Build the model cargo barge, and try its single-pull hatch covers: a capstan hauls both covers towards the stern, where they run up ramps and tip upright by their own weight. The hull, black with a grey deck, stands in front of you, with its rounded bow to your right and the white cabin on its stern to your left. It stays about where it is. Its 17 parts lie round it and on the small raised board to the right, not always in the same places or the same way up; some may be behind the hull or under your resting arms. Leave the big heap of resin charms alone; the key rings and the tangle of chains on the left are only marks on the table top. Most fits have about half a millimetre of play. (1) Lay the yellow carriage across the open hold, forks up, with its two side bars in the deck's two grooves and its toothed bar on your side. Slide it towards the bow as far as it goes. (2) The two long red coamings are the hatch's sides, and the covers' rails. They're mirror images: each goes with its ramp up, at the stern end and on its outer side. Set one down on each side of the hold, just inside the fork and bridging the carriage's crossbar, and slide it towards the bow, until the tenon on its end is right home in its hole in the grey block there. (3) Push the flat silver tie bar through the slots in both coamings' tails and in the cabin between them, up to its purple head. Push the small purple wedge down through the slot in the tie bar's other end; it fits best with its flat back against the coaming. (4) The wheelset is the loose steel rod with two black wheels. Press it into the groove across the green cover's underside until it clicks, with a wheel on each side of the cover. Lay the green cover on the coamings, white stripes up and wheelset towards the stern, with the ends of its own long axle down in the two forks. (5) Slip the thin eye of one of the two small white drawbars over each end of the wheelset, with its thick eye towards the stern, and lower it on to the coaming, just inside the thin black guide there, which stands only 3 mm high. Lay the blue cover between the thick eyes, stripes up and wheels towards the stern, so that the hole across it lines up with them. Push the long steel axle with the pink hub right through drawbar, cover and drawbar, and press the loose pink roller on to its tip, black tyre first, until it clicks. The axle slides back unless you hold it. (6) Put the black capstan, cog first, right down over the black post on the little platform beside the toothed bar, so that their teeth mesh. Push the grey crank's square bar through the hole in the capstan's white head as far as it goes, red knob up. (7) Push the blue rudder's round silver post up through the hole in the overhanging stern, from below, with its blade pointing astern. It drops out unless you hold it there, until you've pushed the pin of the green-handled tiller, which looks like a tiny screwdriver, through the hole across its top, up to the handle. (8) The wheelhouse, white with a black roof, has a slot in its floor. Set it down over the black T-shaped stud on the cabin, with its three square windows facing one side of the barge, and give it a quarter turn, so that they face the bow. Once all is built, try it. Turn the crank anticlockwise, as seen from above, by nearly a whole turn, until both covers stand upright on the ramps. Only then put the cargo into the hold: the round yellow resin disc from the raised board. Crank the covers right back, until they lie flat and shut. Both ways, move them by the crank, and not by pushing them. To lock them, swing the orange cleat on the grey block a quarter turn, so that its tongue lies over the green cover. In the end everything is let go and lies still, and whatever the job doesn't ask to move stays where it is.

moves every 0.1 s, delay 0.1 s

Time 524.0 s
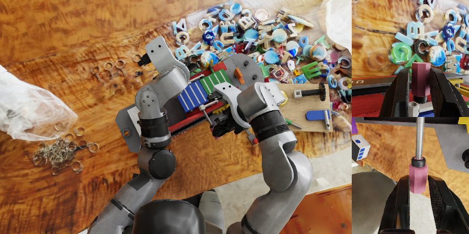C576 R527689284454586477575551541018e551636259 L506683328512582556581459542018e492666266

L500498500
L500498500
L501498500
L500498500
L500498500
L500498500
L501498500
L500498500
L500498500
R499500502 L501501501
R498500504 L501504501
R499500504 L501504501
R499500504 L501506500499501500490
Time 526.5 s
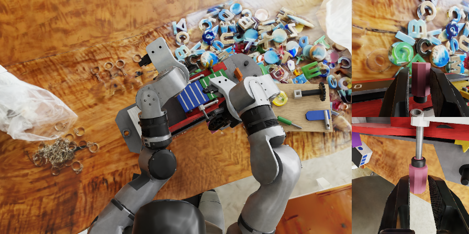C576 R525689288454586477576551541018e546638262 L506686329513582555581460542018e493666266

R500500505 L501502500
R500501506 L500502500e503496498
R500501505 Le504495498
R501501504 L500502499
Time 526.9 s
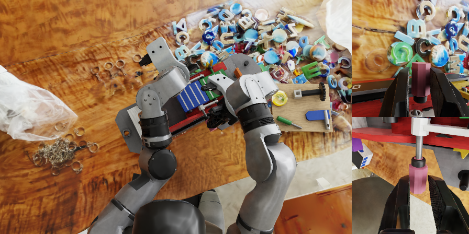C576 R524689289454586477575551541018e544639263 L506686329513582555582460542018e493666266

R502501502 L501502499
R502501501
R502500501
R502501501
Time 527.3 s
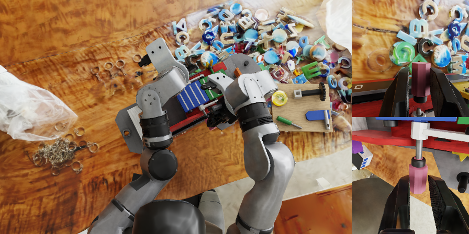C576 R524689289454586477575551541018e544639263 L506687329512583555582460542018e494665266

R502501501
R502501501
R502501501
hold
hold
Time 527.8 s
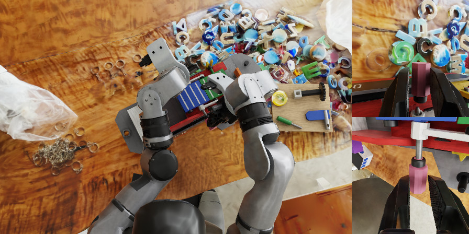C576 R524689290454586477575552541018e544639263 L506687328513583555582460542018e494665265

hold
hold
hold
hold
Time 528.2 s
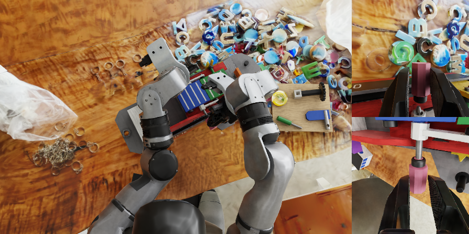C576 R524689290454586477576551541018e544639263 L506687328513583555582460542018e494665265

hold
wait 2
R500500500500500500514
R500500500500500500506
hold
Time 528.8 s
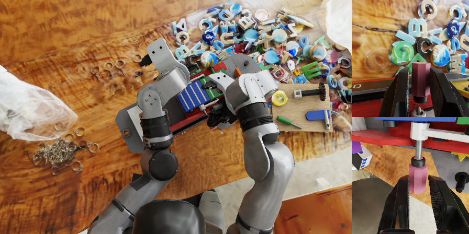C576 R524689290454586477576551541026e544639263 L506687328513583555582460542018e494665265

hold
hold
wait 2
R500500500502502502500
R500500499505503504500
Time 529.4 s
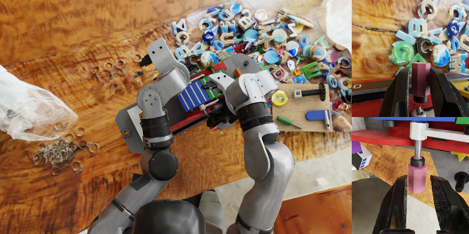C576 R525689290455587479576550541023e546639263 L506687328513583555582460542018e494665265

R497500497506504505500
R493500497507503505500
R494499497504501504477
R494499498502500502477
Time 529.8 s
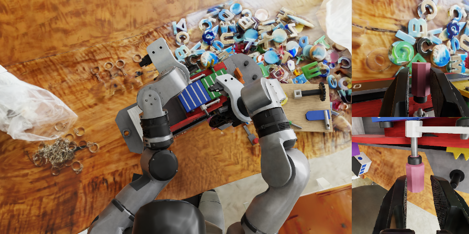C576 R525689290448584488576553539018e551638260 L506687328513583555582460542018e494665265

R496499499501498500483
R496499499500498500483
R496499499500498500483
R496499499
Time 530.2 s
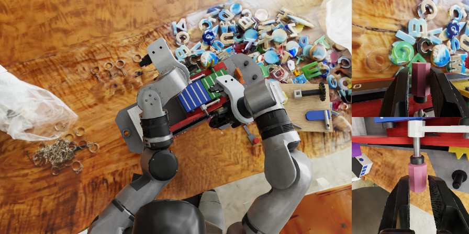C576 R525689290448585488576552539018e552637260 L506687328513583555582460542018e494665265

R496499499
R496499499
R496499499
R496500499
R497499499
R497499499
R497499499
R497499499
R497499499
R496499499
R496500499
R497500499
R497500499
R497500499
R497499500
R497499501499500501490 L500500499
R497498502499501501490 L501500499
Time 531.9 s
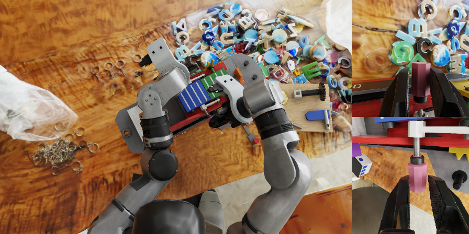C576 R525689290449585488576552540018e551638260 L506687328513583555582460542018e494665265

R497498502498502501490 L501500498499500499490
R498499503 L501501498
R498499504 L502501497
R499500503 L502501498
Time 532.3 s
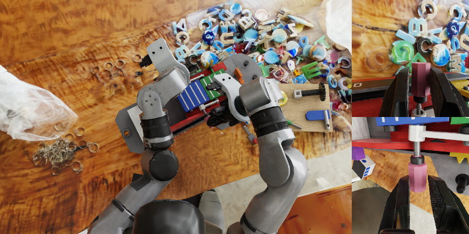C576 R524689291448584487576553538018e550638261 L506687328512583555581460542018e494665265

R499499504 L504501497
R498499504 L504501497
R498499504 L504501497
R499499502 L503501497
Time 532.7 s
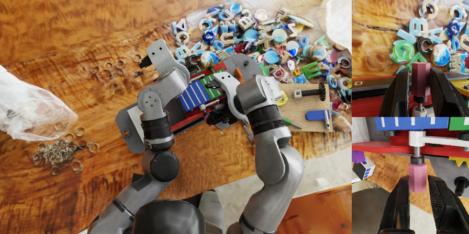C576 R523689292448585487576553537018e548639262 L506687328512583555581460542018e495665265

L503501498
L502501499
L502501499
L502501499
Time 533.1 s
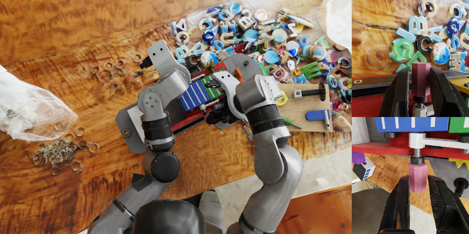C576 R523689292448584487576553537018e548639262 L507686327513583555581460542018e495666264

L502501499
L502501499
L502501499
L502502499
L501502499
L501502500
L501502500
L501502500
L501502499
R499500501 L502502498
R498499502 L503502497
R498499503 L503502496
R499500503 L503502496
R499500503 L503502495
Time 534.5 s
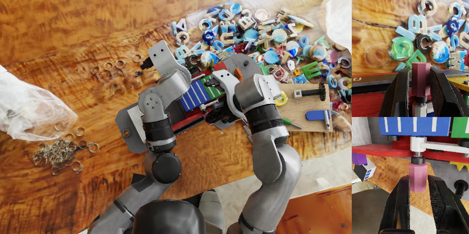C576 R523688293448584487576553538017e547639263 L507686326513583555581459542018e496666264

R500501502 L504502495
R500501502 L503501496
R500501502 L503502495
R501502502 L504502496
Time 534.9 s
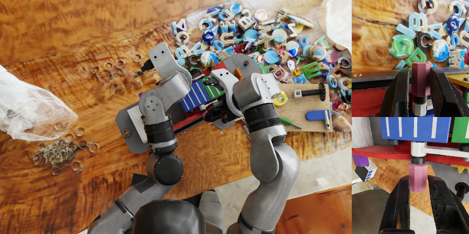C576 R522688293447584487575554538017e546639263 L507686326512583555580459544018e497666263

R502502501 L504502497e505497496
R503503501 L505502497e504496497
R502502501 L504503497
R503502502 L505502497
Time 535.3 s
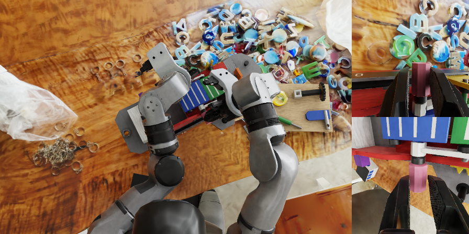C576 R522688293447584486575554538017e546639263 L507686326513582555580458544018e498665263

R503502502 L505501497
R502502502 L505501497
R502502502 L505501497500503501490
R502502502 L505501497500503501490
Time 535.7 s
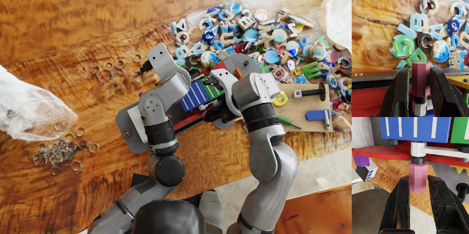C576 R522688293447584486575554538017e546639263 L507686325513583555580459544018e498665263

R502502502 L504501497
R502502502 L504501498
R503502502 L503501498
R503502502 L504501498
